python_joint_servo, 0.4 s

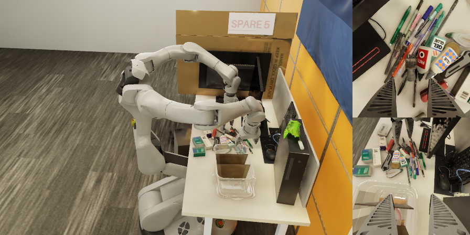R joints 44 -61 -137 -108 55 -29 46, 268 -176 185, 15 40 -90, 98 -15 9, 94. L joints -15 26 115 -78 -72 70 -29, 286 149 61, 0 1 -100, -85 -52 0, 83. Base. Camera -365 -1378 1245, 17 81 -56, 98 -20 0
right.servo_j([0.766, -1.069, -2.392, -1.891, 0.962, -0.505, 0.800])
right.gripper.move(0.094)
left.servo_j([-0.268, 0.449, 1.999, -1.367, -1.265, 1.221, -0.507])
left.gripper.move(0.083)
base.move(0.000, 0.000, 0.000)

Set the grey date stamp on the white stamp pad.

right.gripper.move(0.095)
left.servo_j([-0.273, 0.445, 2.004, -1.364, -1.280, 1.215, -0.492])
left.gripper.move(0.084)
